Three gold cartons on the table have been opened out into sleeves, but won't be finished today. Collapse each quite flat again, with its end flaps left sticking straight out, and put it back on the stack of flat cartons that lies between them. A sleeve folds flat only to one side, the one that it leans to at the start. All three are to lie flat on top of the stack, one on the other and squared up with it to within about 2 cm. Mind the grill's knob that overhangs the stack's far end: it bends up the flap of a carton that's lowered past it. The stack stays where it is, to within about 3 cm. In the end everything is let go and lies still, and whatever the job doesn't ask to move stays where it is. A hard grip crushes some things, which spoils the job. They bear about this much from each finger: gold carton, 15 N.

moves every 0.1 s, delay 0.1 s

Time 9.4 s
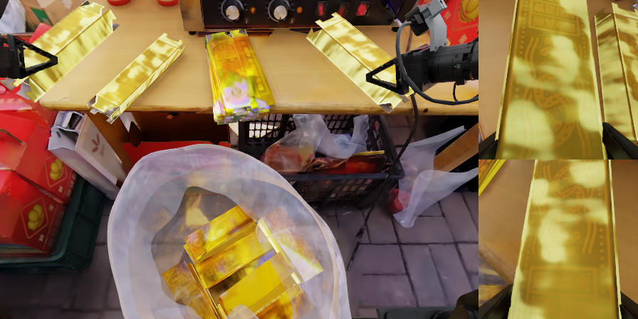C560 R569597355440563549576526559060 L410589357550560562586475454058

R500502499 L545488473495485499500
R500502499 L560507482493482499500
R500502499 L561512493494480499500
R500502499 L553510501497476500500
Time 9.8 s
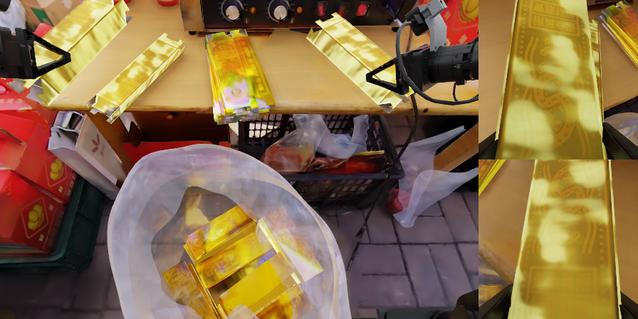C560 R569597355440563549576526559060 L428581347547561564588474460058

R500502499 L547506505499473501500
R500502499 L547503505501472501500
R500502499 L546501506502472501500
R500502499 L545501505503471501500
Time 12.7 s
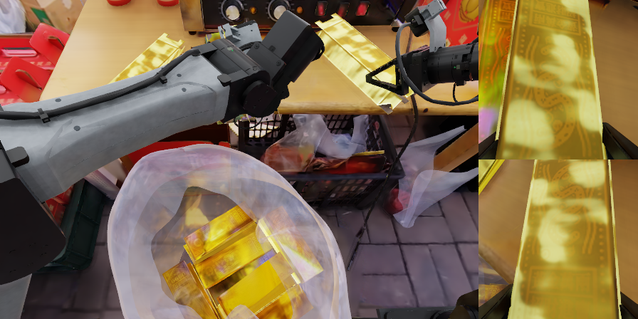C560 R569597354440563549576526559060 L508600351501564577595475519058

L498497501
L499498500
L500498500
hold
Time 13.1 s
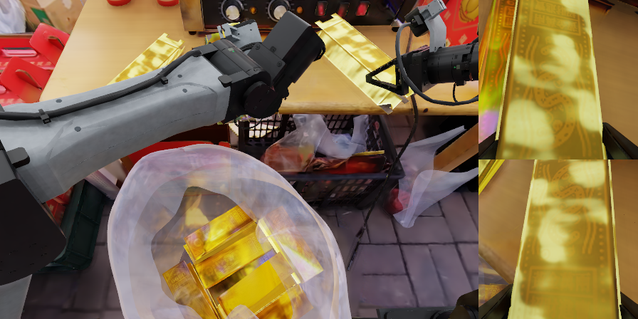C560 R569597354440563549576526559060 L508599352499562578595475521058

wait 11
L498499504
L496499509
L495499512
L494499515
L494500514
L497502512
L501503508
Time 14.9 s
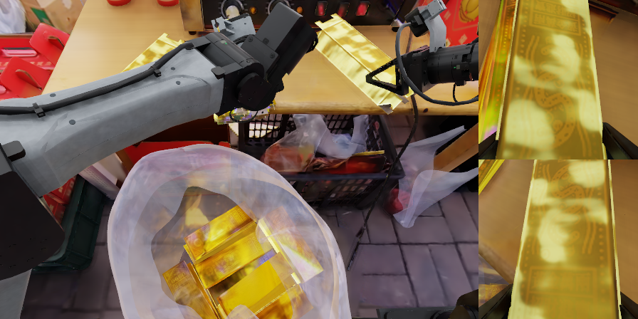C560 R569597354440563549576526559060 L505598355499562578594475522058

L503503506
L503503505500502500522
L503504505500502500522
L503504505500502500512
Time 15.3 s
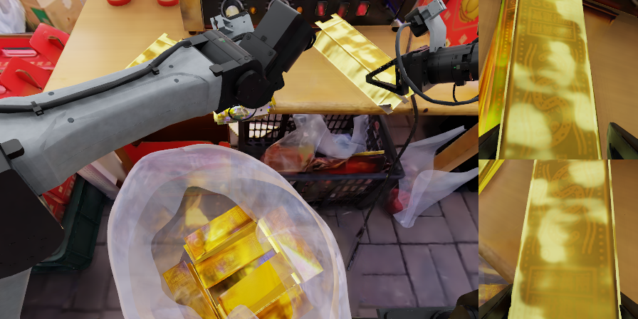C560 R569597354440563549576526559060 L505598355499563578595475521073

L502504505
L502504505
L501503504
L499492502
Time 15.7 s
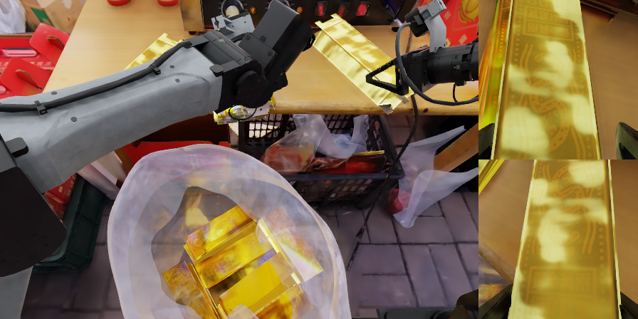C560 R569597354440563549576526559060 L505599356500563578595475520079

L497481499
L495469498
L490464496
L487465494497500503500
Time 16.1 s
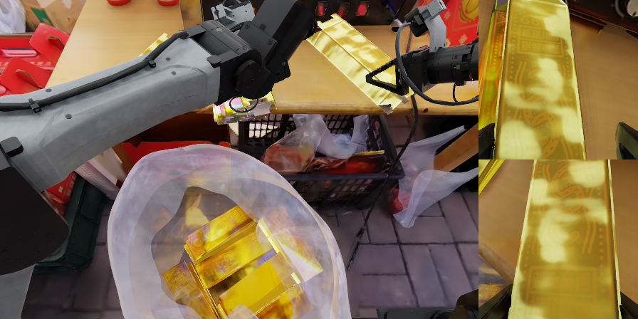C560 R569597354440563549576526559060 L506593357502561579594472519079

L486468492496500506500
L478487488495500508500
L472506484494500511500
L468524483492500512500
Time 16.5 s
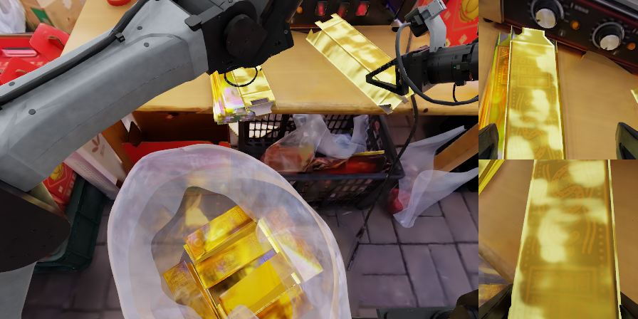C560 R569597354440563549576526559060 L505582358503560580594472518079

L468512485496499509500
L476498489
L484492492504500498500
L489494495505500496500
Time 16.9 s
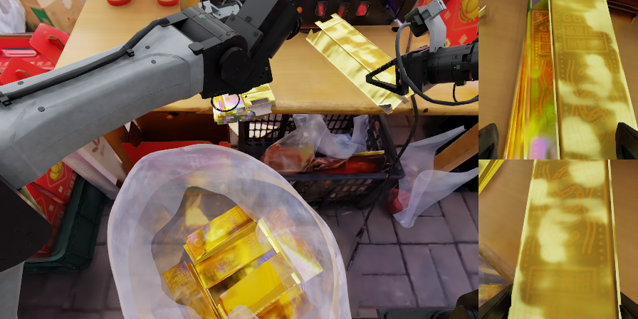C560 R569597354440563549576526559060 L497596354495567574597486520079

L492499497505500496500
L492500497504499497500
L490504495
L484507493
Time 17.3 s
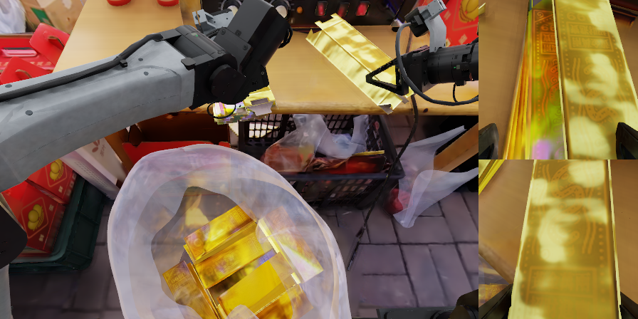C560 R569597354440563549576526559060 L497597355498563577596481519079

L479510490
L477514490498500503500
L477517490497500504500
L480519490497500504500
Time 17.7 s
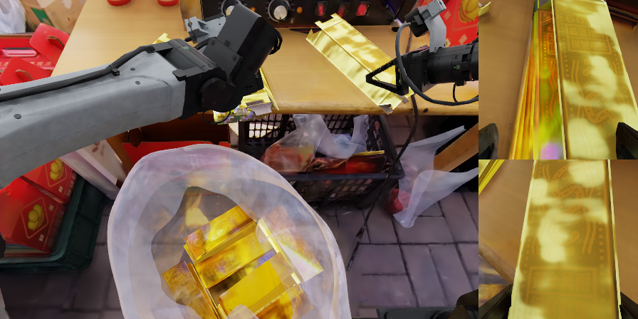C560 R569597354440563549576526559060 L494599355498561579596478519079

L484520490496500504500
L488518489497501503500
L491516490497501502500
L493511490498501502500
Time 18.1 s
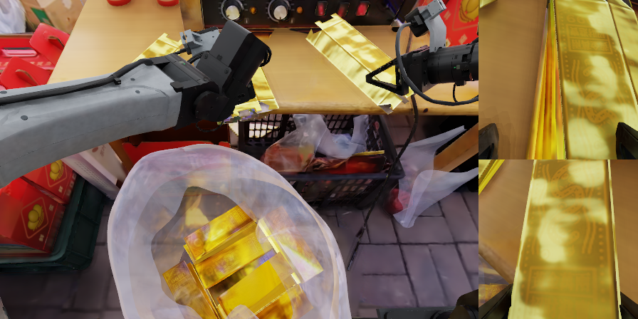C560 R569597354440563549576526559060 L491605355497562578596480520079

L493505491
L493505490497501502500
L492505490497501502500
L492505490497501503500
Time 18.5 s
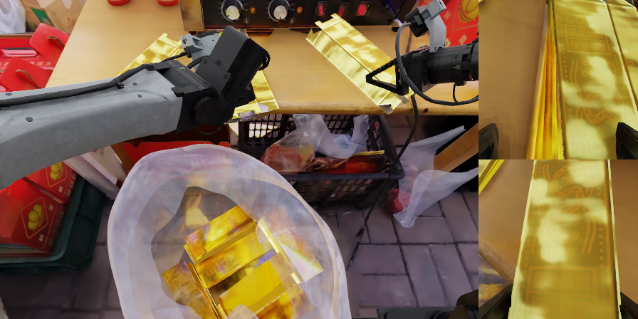C560 R569597354440563549576526559060 L491606355497561579596479520079

L492505490497501503500
L492504490496501503500
L493504491496501503500
L494504493496500503500
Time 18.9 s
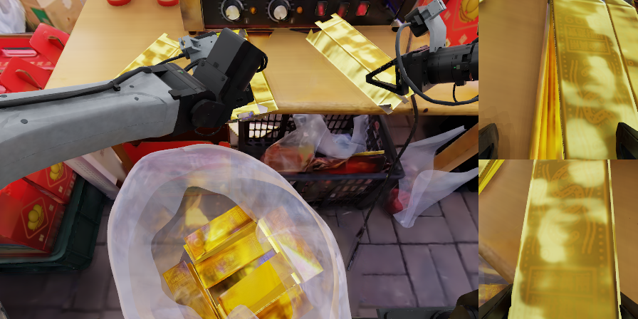C560 R569597354440563549576526559060 L491606354498561579596478519080

L496503495497500502500
L496503496498500502500
L497503497
L498503498
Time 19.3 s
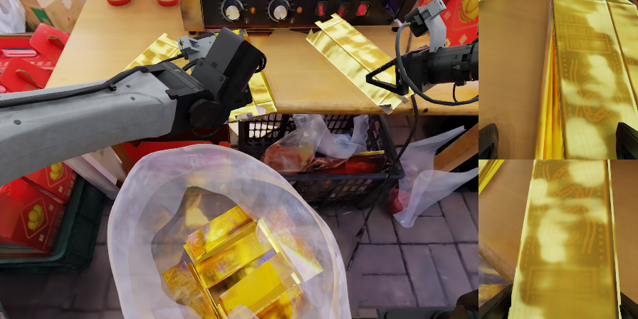C560 R569597354440563549576526559060 L490606353498562578596479519080

L499503498
L499503499
L499503499
L499503499
L499503499
R494495493 L499497499
R489491485500502500500 L499492499
R476484475500504500500 L500481500
R465473470501506499500 L501471501
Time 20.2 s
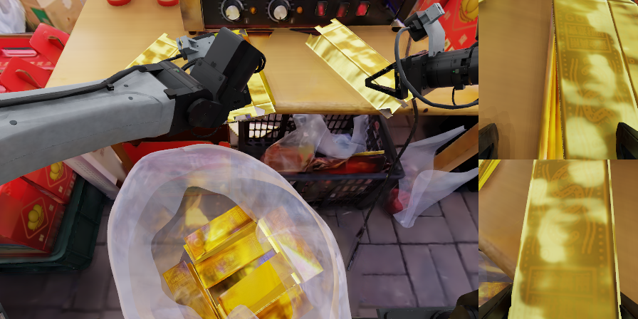C560 R568599351440564548577529558060 L489606352497563577596481519080

R449470478503508498500 L500456501
R443474488503512498500 L501442502503500497500
R440484499502515498500 L492431499508509498500
R442488506502518499500 L483425495512517500500
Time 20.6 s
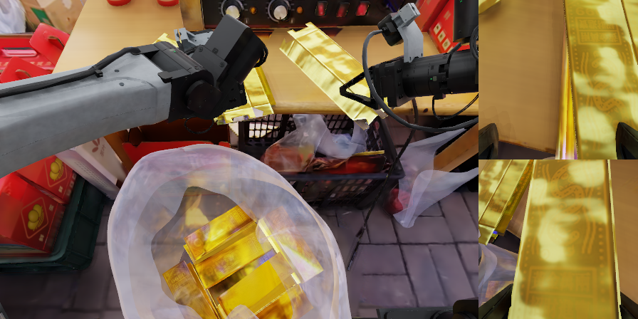C560 R550593341441566547577529557060 L487602349493569572598490519080

R443487511504520499500 L464433496515524503500
R443484515505521500500 L457444503517527503500
R442484522506521500500 L456455512518530503500
R442484529507521501500 L460459517520533503500
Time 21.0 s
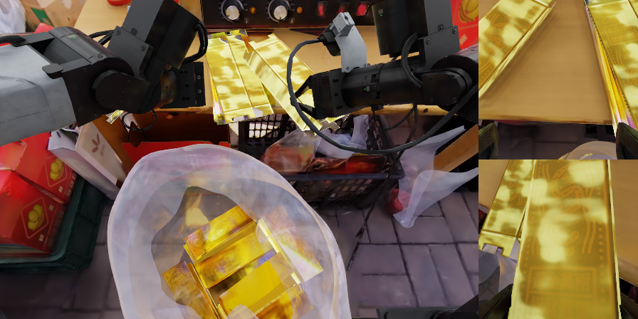C560 R528594336448570548583528548060 L469592342501569572600500500080

R447486533507520501500 L467460520521536503505
R452489534507518502500 L472459522523537503505
R461495532507516502500 L484465529524534501500
R469501528507514502500 L493473534524530501500
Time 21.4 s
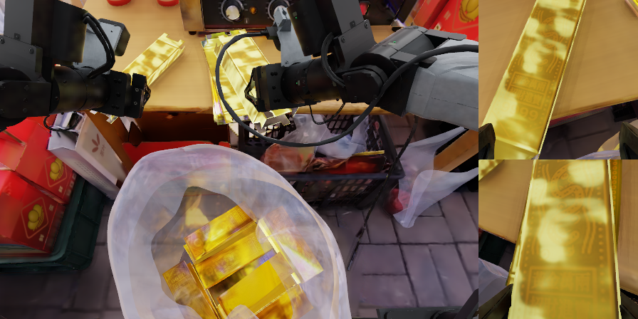C560 R510595341455572554588526539060 L448594342514569571596508474084

R478506525507511502500 L505478536523525499500
R482506523508508503500 L510480538522520498500
R486500522509506503500 L513481537520515497500
R488496519509505504500 L512482534518511497500
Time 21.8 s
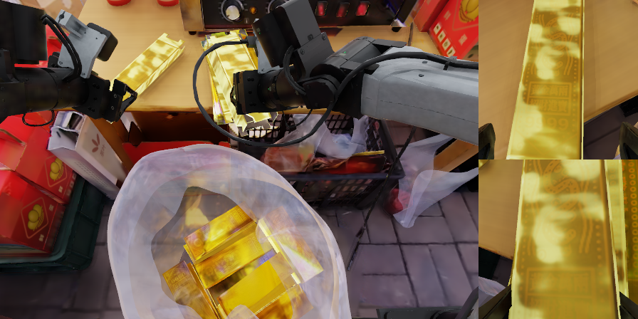C560 R505601344460573556591526533059 L443597346527566570589512455084

R490497515508504502500 L511476529517507497500
R492497513507504502500 L510471526517505496500
R493497511506504501500 L509470525516503496500
R493497510506504501500 L508471524516502495500
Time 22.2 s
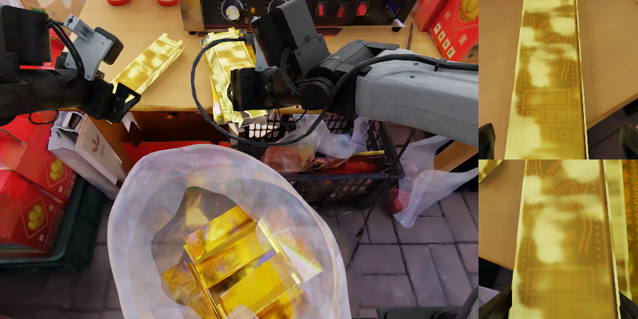C560 R504601346459570558591527532059 L444599348530565569586514450084

R494497510506503501500 L508472524515502495500
R494497510505503501500 L508472524515502495500
R495497508504503501508 L507473522514501496500
R497497506503502500500 L505474520513501497500
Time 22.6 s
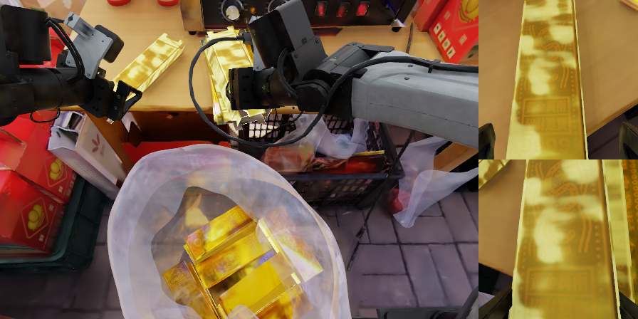C560 R503601347459569560591526532058 L445598349532563571585514449084

R498497504 L504475517512500497500
R499497503 L503477515511500498500
R500498502 L502480512509500498500
R500498501 L502485509506500499500
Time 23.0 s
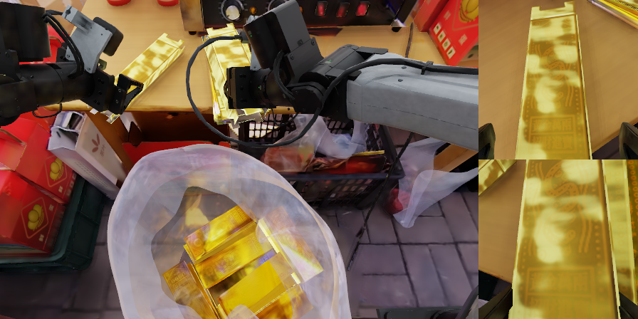C560 R502601348460567562592526531058 L446595352534558574585516450084

L501491505503500499500
L500497502
L500502499
L499503499
